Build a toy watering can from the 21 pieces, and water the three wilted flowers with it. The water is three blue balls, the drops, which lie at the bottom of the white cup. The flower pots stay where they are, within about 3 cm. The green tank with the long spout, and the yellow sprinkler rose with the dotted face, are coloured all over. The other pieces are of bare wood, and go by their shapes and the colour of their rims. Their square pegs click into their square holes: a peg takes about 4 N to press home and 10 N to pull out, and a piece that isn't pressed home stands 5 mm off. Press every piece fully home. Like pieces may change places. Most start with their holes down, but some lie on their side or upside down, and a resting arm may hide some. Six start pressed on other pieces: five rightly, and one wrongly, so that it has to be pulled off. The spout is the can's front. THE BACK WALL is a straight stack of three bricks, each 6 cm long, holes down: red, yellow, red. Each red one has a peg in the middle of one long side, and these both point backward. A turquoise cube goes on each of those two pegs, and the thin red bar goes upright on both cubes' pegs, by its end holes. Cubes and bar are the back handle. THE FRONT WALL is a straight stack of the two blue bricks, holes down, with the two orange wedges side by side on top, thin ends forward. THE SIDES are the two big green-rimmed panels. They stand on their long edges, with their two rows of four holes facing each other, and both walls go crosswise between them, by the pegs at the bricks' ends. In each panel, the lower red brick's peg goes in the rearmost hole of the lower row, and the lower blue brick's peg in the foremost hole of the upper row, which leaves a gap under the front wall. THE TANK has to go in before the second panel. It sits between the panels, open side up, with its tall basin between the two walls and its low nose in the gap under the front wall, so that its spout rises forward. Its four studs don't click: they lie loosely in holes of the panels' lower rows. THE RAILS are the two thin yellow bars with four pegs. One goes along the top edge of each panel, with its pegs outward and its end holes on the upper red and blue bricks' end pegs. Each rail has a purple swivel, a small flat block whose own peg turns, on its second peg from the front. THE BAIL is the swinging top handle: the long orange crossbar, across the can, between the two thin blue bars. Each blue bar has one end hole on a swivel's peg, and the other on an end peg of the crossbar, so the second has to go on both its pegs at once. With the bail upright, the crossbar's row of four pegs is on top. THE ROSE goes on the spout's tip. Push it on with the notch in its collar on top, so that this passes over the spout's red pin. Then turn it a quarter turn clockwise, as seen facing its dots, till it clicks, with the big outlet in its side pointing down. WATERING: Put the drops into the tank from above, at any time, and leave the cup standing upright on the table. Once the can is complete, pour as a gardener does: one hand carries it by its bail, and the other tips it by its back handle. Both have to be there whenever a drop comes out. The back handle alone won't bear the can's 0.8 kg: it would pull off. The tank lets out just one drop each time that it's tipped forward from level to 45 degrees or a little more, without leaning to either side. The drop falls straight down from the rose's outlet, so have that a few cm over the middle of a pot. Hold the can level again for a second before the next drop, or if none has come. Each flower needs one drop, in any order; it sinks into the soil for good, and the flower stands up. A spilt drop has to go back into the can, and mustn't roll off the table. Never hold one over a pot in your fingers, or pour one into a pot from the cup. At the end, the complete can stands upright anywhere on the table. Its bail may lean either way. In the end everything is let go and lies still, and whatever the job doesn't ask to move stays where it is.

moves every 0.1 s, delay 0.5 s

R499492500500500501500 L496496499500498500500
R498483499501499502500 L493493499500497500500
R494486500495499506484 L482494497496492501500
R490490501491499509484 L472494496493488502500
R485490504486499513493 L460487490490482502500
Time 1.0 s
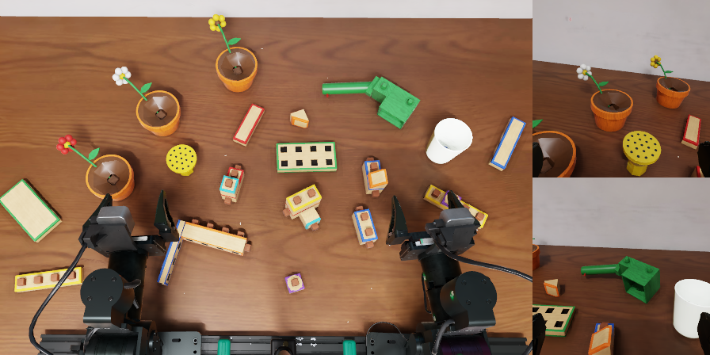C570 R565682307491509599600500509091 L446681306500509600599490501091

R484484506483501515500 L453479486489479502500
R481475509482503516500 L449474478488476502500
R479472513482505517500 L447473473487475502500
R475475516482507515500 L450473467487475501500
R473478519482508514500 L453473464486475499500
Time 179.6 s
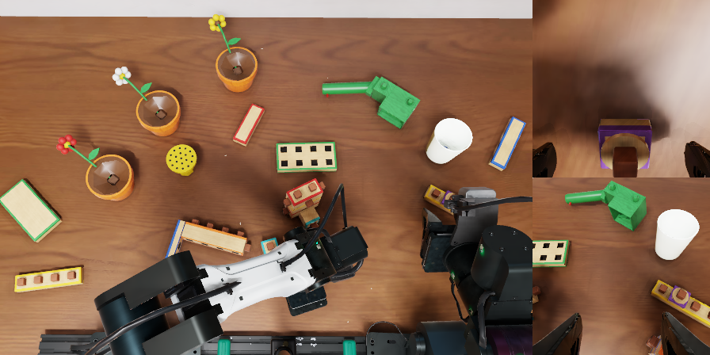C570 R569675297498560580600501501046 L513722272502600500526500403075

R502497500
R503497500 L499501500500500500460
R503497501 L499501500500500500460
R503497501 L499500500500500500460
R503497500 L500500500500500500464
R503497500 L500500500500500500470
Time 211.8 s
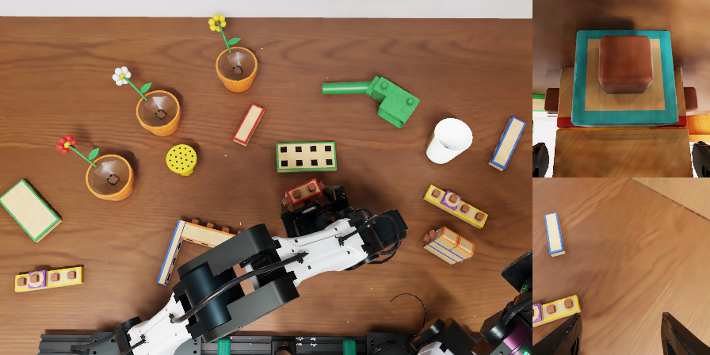C570 R612674277562559553565500424047 L515714314466565568410497457083

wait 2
L502500499
L503500498
L504501497
L505501497
L505502496
L505502496501500499500
L505502496
L504501497
L504501497
L504500497
L504500497
L504500497
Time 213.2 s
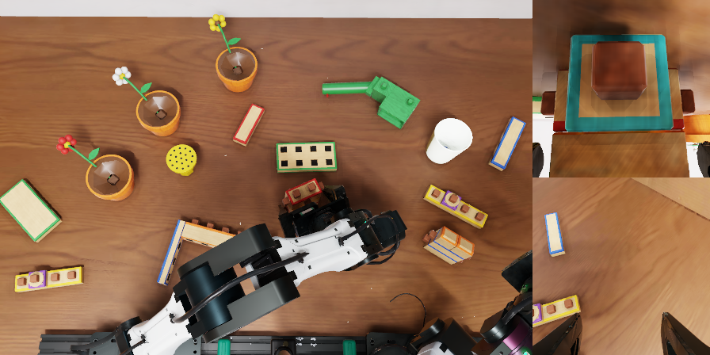C570 R612674277562559553565500424047 L514714314465565568410496457090

L504500497
L504500497
L504500498
L503499499
L502498501
L503498501
L503498501
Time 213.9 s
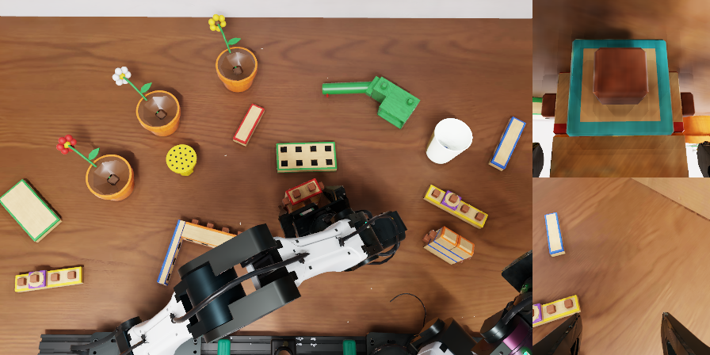C570 R612674277562559553565500424047 L515715314465565568410497457090

L503498501
L503497501
L503497501
L503497501
L503497501
L503497501
L503497502
L502498502
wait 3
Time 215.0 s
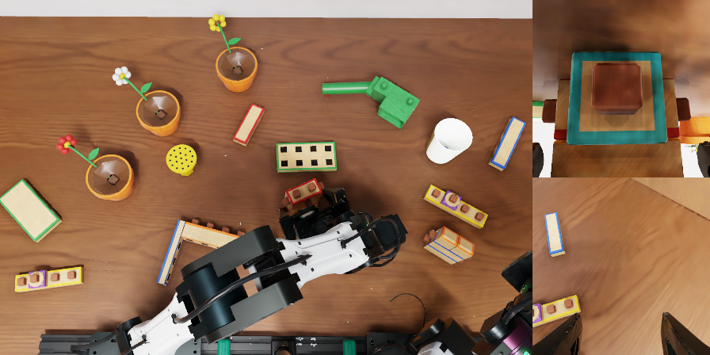C570 R612674277562559553565500424047 L515715313465565568410496457090

hold
L501499501500500500460
L501499501500500500460
L500499501500500500460
L500500500500500500460
L500500500500500500460
L500500500500500500460
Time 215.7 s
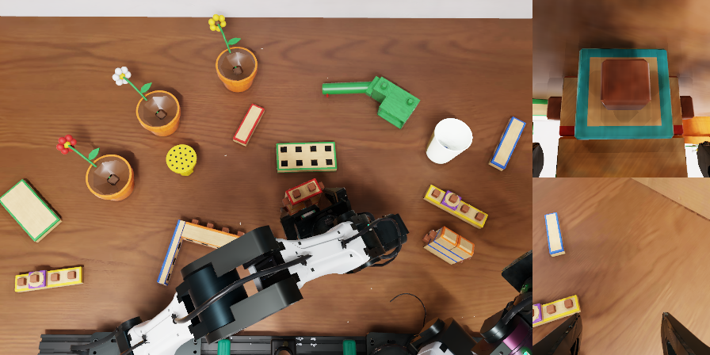C570 R612674277562559553565500424047 L515715313465565568410497457079

hold
hold
hold
hold
L500495501500500499490
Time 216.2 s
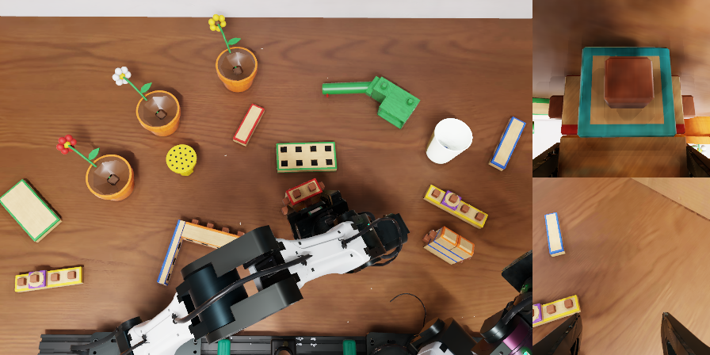C570 R612674277562559553565500424047 L515715313465565568410497457063

L500490501500500498490
L498484502500497495490
L496479503499495492490
L488477504499489485490
L479474507498483479490
L471473511499474470490
L466478510499468464490
L465484508499463458490
L467487506500460454490
L471488505500459453490
L474489505500458452490
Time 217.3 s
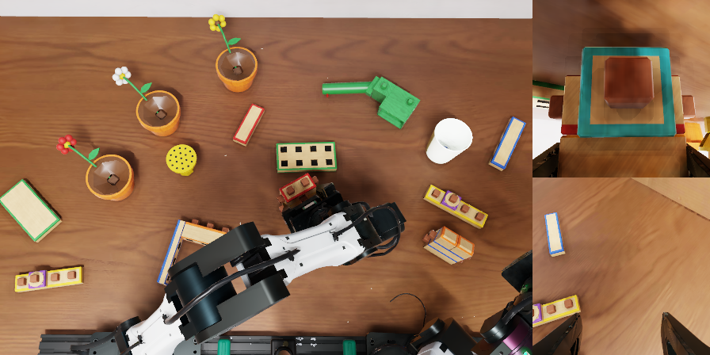C570 R612674277562559553565500424047 L511710316466571562417509444063

L478496504500458452490
L479501503499458451490
L480507501498459451490
L480511500498460451490
L481512496498461451490
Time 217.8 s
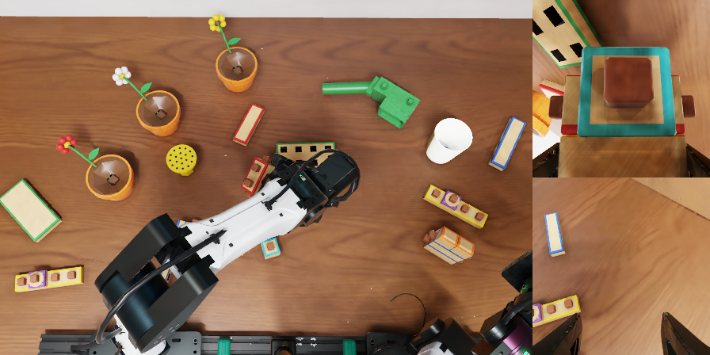C570 R612674277562559553565500424047 L498706320478584550462540417063

L481513493497463451490
L484511490496467453490
L487510489496472457490
L493510488497480465490
L497511488497485472490
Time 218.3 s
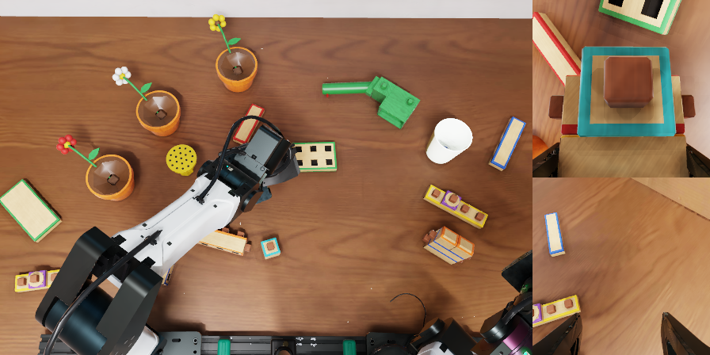C570 R612674277562559553565500424047 L488709325502587549537545419063

L501512489497492480490
L502512491498496486490
L503513492498499491490
L502516490497500494490
L501514491498501496490
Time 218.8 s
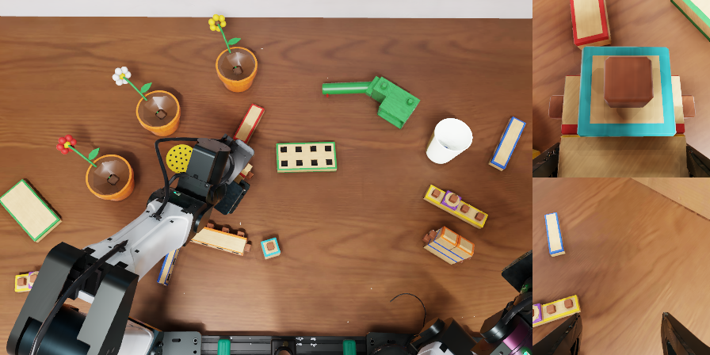C570 R612674277562559553565500424047 L480717325524580555583512446063

L501511493498501496490
L501509493499501496490
L501507493499501496490
L500507491498502497490
L499507491498502498490
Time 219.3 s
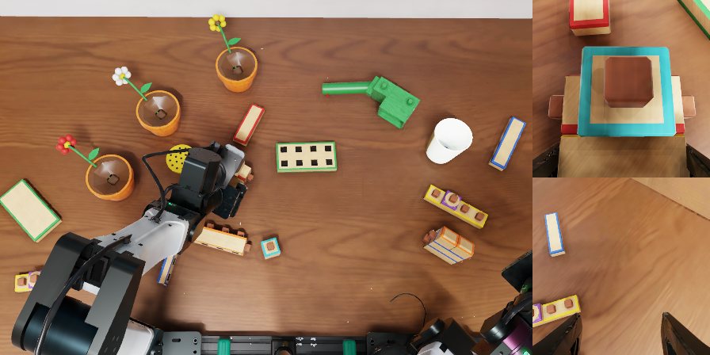C570 R612674277562559553565500424047 L481721324528578556586505450063

L499507491498502498490
L499507490498502498490
L499507490497502498490
L499507490497502498490
L499506490497502498490
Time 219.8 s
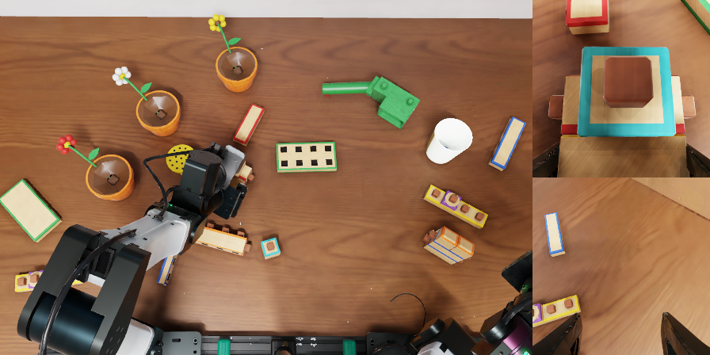C570 R612674277562559553565500424047 L481722325529577557587504450063

L499506490497502498490
L499506490497502498490
L499507490497502498490
L499506490498502498490
L499506491498502498490
L499506491498501499490
L499506491
L500503496499501500490
L500500500500500500490
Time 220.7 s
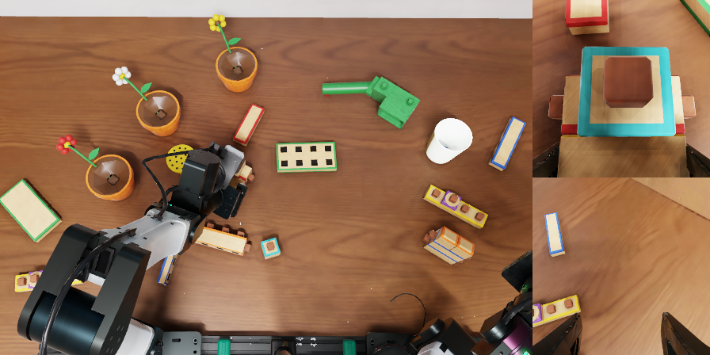C570 R612674277562559553565500424047 L481722325530576557587503450063

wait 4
L500500500500500500521
L500500500500500500521
L500500500500500500517
hold
hold
hold
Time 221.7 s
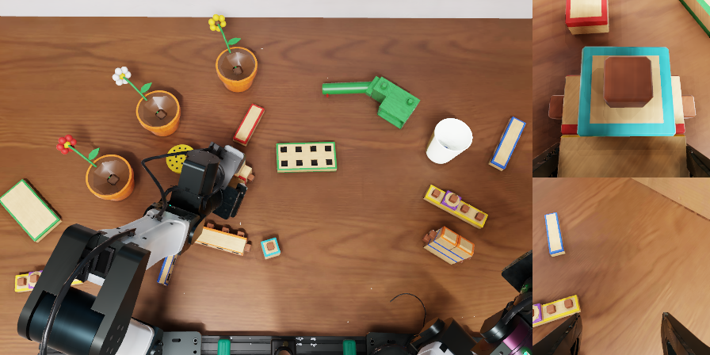C570 R612674277562559553565500424047 L481722325530576557587503450065

L499501497
L498502494499500501500
L496501490
L494500487
L493493486
L493486486
L496474490501502500500
L500464495503503500500
L508462494503507501500
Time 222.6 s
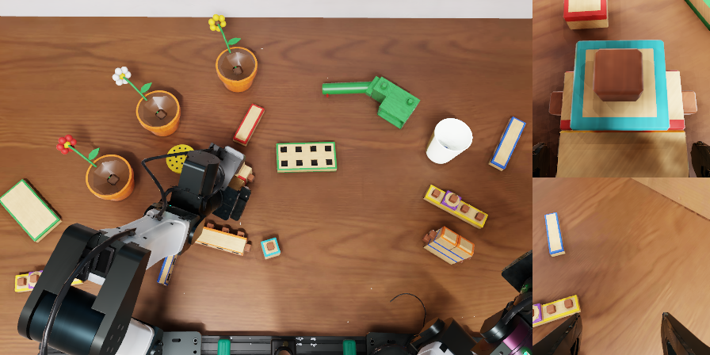C570 R612674277562559553565500424047 L480723324530577556587502450082

L517460495502512503500
L527469485498519507500
L535477476494526510500
L538482468493532512500
L538484464492535513500
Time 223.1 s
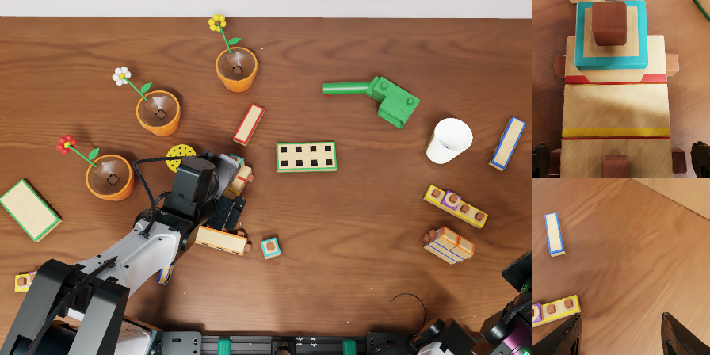C570 R612674277562559553565500424047 L478717317528581551586502450082

L535488462492536513493
L530491462492535512493
L524494470494530509500
L519496477495525507500
L514499486497517504500
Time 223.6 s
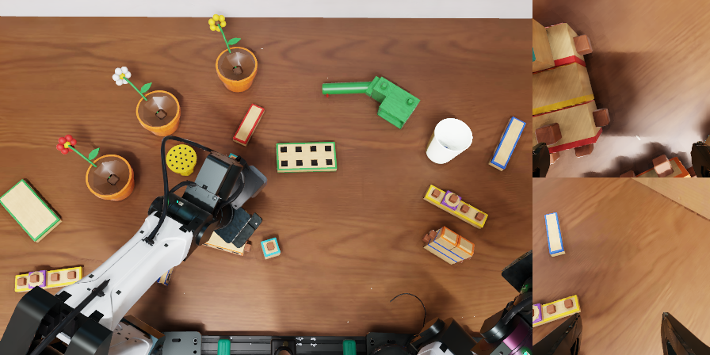C570 R612674277562559553565500424047 L488710302527593527565503424082

L511500491499512502500
L508499497500508500500
L506498499501505499500
L505497501501504499500
L505497500501503499500
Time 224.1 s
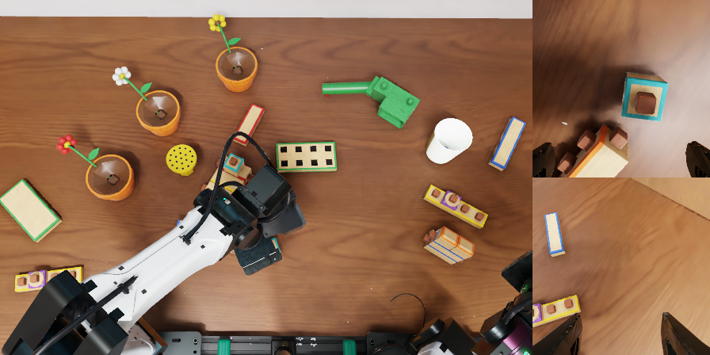C570 R612674277562559553565500424047 L495709290518598507536500407076

L505497500501503499500
L504497501501503499500
L504497501501503499500
L504497501500503499500
L503497501
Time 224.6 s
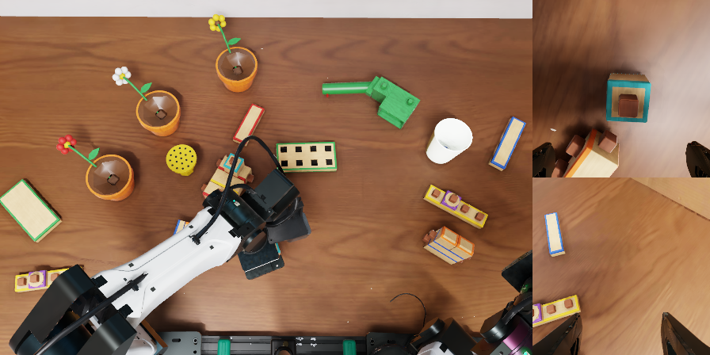C570 R612674277562559553565500424047 L496710288516599505531500405076

L504497501
L505496501501503498500
L505496501501502498500
L504496501
L504496501
L504496501
L504496501
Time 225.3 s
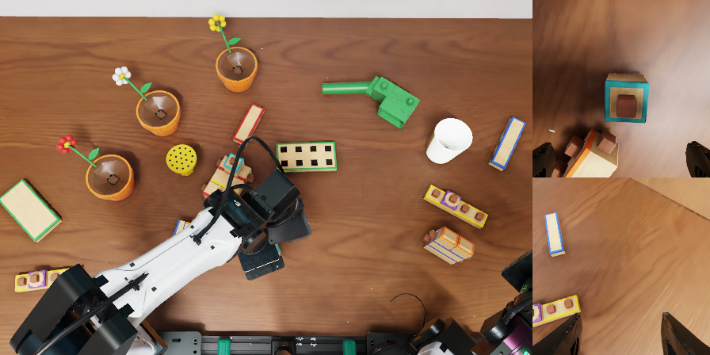C570 R612674277562559553565500424047 L496710288516599505530500405076

L504496501
L504496501
L504496501
L503497501
L503498500
L502498499
L502498499
L502498499
L502499499
L502499499
L501499499
L502501498
L503502499500502499500
L506508498
L508513498500503499500
L508520498499503500500
L504524496498503501500
L501527494497502501500
L498528492497502502500
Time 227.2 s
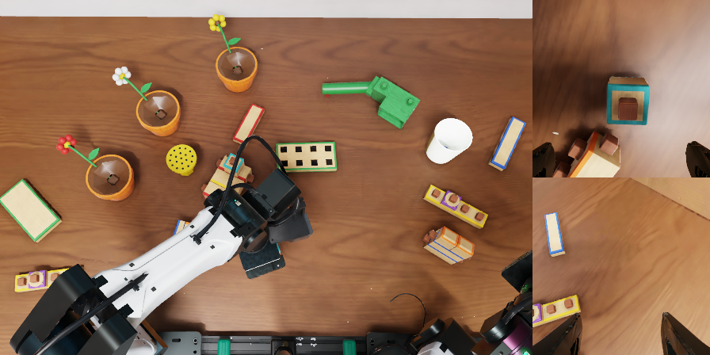C570 R612674277562559552565500424047 L497710288517598505529500404076

L496527490496501502500
L495525490496501502500
L495521490497501502500
L495518490497500502500
L494515490497500502500
